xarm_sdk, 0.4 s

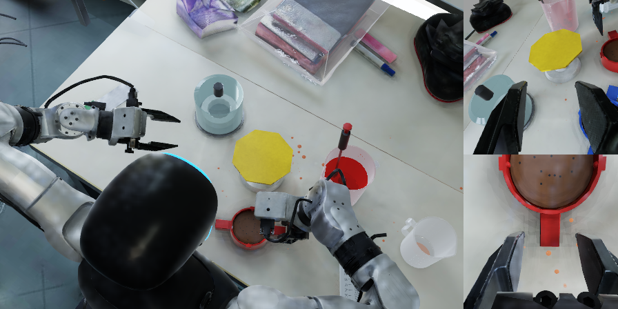R 220 -91 40, -14 32 -94, 92 39 0, 41. L 235 151 177, 52 -77 -37, -84 -39 -39, 37. Camera -79 -151 927, 39 22 -89, 50 -87 0
right.set_servo_cartesian([220.3, -91.3, 40.2, -179.9, -20.4, 112.8])
right.set_gripper_position(425)
left.set_servo_cartesian([235.3, 150.8, 177.0, -133.8, -57.6, -106.7])
left.set_gripper_position(379)

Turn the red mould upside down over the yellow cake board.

right.set_servo_cartesian([218.3, -88.1, 21.4, -180.1, -19.9, 113.0])
right.set_gripper_position(367)
left.set_servo_cartesian([236.1, 150.7, 178.4, -133.0, -57.5, -107.3])
left.set_gripper_position(391)
